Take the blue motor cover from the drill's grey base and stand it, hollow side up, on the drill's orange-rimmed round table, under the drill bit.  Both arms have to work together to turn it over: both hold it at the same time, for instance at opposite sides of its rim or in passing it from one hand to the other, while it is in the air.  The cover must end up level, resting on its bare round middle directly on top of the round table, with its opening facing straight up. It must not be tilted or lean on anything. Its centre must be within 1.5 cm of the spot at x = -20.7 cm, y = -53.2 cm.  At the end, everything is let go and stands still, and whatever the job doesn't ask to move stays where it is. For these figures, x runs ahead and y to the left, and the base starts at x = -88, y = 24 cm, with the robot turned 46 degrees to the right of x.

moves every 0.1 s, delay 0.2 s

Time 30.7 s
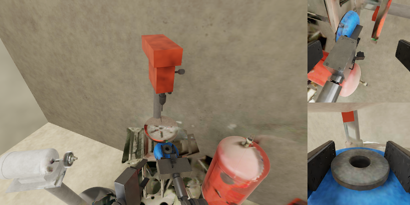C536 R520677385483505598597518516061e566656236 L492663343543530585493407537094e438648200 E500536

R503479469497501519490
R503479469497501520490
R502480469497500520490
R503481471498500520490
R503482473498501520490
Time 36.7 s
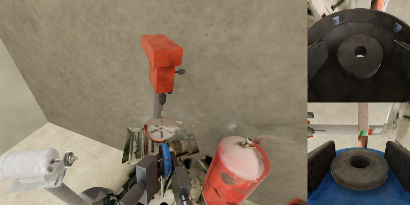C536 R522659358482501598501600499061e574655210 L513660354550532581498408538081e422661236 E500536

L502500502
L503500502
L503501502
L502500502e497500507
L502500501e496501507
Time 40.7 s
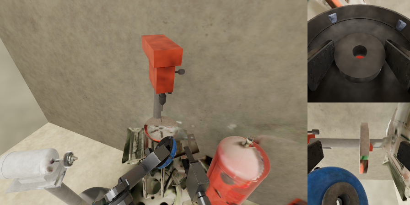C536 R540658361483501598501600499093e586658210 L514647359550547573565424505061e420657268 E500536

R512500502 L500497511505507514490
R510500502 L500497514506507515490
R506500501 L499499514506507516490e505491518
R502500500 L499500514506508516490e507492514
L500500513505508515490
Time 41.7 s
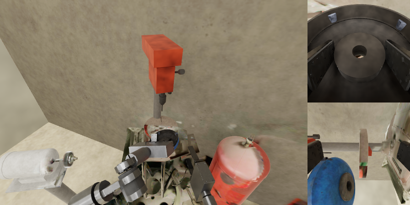C536 R545658362483501598501600499093e590658211 L514646371543555572590465473061e422648287 E500536

L499499514506508515490
L499499514505507514490e507492509
L498499514505506513490e511495503
L500500513503504508490
L499500513502502505490
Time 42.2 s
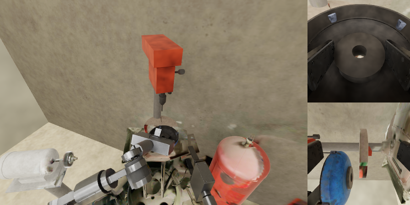C536 R545658362483501598501600499093e590658211 L514646378537558572591493459061e423642295 E500536

L499499513501501503490
L499499514e506498500
L499499514e507499499
L500500512
L500500513
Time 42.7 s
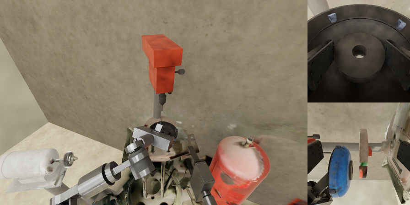C536 R545658362483501598501600499093e590658211 L514646386536559572590499456061e425640298 E500536

L499499514
L499499513
L499500513
L500500513
L500499513
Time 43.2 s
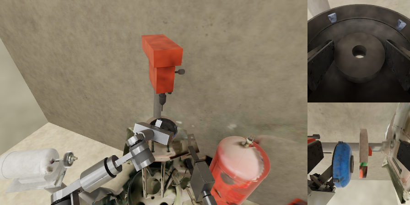C536 R545658362483501598501600499093e590658211 L513646392536559572590499456061e426638300 E500536

L499499508
L499499507
L499500508
L499500508
L500500508
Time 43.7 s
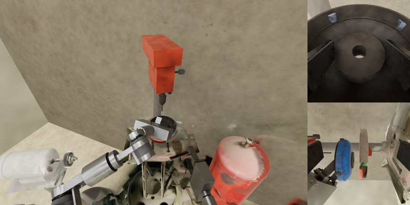C536 R545658362483501598501600499093e590658211 L513646398536559572590499456061e426635303 E500536

L499500507e495493509
L499499507e494493509
L499499507
L499500503
L499500503
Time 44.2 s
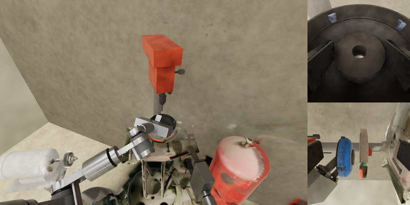C536 R545658362483501598501600499093e590658211 L514646402536559572590499456061e425633306 E500536

L500501504
L499501504
L499500504
L499500504
L499501503
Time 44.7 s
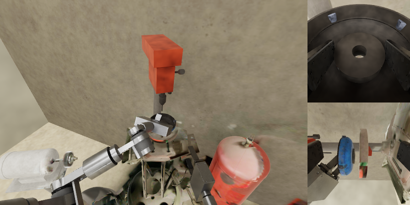C536 R545658362483501598501600499093e590658211 L513647404536559572590499456061e425632307 E500536

L500501502
L500500502
L499500502e496496505
L499500502e496497505
L499501503
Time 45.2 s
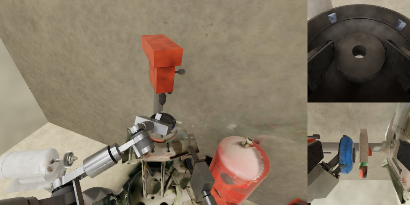C536 R545658362483501598501600499093e590658211 L514647405536559572590499456061e425631307 E500536

L499501503
L499501503
L499501502
L499501502
L500501503
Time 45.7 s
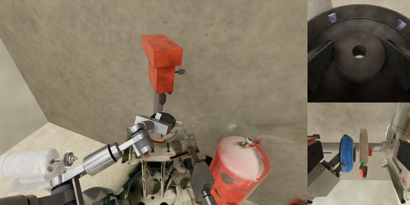C536 R545658362483501598501600499093e590658211 L513648406536559572590499456061e424630309 E500536

hold
hold
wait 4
L499500499
L499501498
L500502498
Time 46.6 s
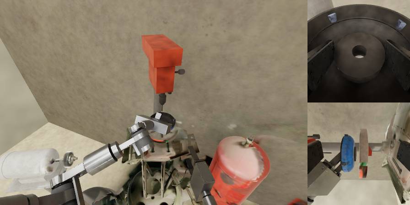C536 R545658362483501598501600499093e590658211 L513648407536559572590499456061e424630309 E500536

L500503498
L499503498
L499503498
L500502499
L500502500
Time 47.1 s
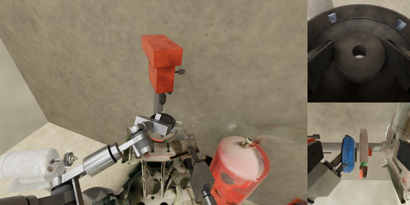C536 R545658362483501598501600499093e590658211 L513649407536559572590500456061e424631308 E500536

L500502499
L499503499
L499503499
L500503499
L500503500
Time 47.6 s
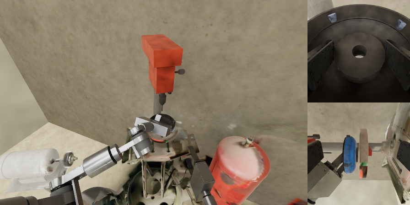C536 R545658362483501598501600499093e590658211 L513650406536559572590500456061e424631308 E500536

L499503500
L499502500
L500503500
L500503500
L499504500
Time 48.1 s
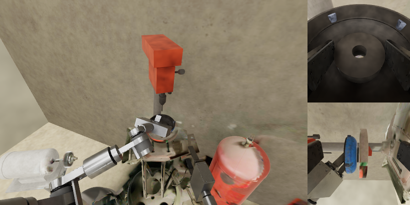C536 R545658362483501598501600499093e590658211 L513651406536559573590500456061e424632307 E500536

L499504499
L500500500
L500500500
L499502500
L499502499
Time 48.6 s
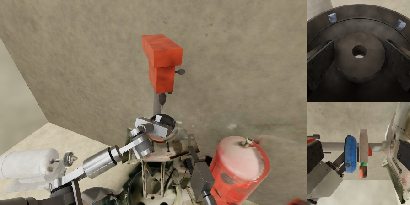C536 R545658362483501598501600499093e590658211 L513651406536558573590500456061e424632307 E500536

hold
L499502499500500500519
L500502499500500500519
L500502500500500500509
hold
hold
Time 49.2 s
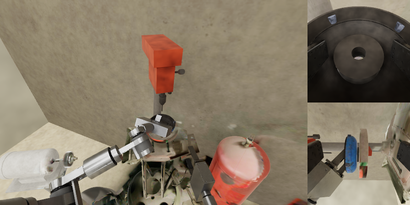C536 R545658362483501598501600499093e590658211 L514651406536558573590500456080e423632307 E500536

hold
L498497496
L496494492
L491486483
L488481475
L485476469
L482473465
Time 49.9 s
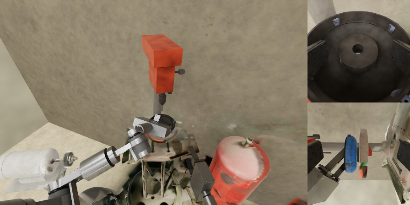C536 R545658362483501598501600499093e590658211 L511644400537557573590499456080e421634306 E500536

L483475467
L486478471e504508490
L491486480e507507490
L495492488
L497496495
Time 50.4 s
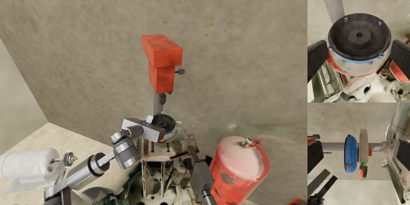C536 R545658362483501598501600499093e590658211 L503633384537557573590500455080e419637303 E500536

L499499499
L500500500
hold
hold
hold
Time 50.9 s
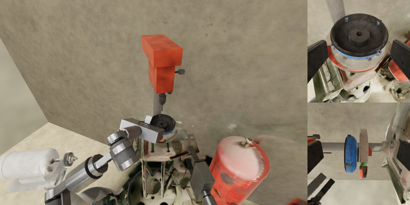C536 R545658362483501598501600499093e590658211 L502632383537557573590500456080e420638302 E500536

hold
hold
hold
hold
hold
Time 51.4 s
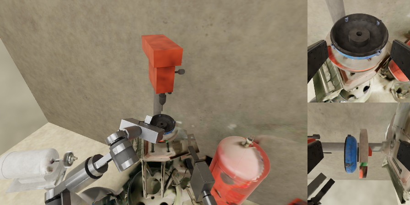C536 R545658362483501598501600499093e590658211 L502632383537557573590500456080e420638302 E500536

hold
hold
hold
hold
hold
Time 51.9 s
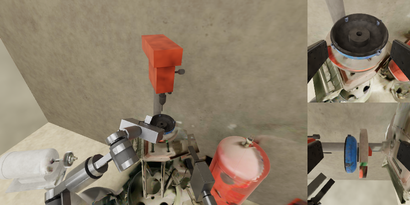C536 R545658362483501598501600499093e590658211 L502632383537557573590500456080e420638302 E500536

done
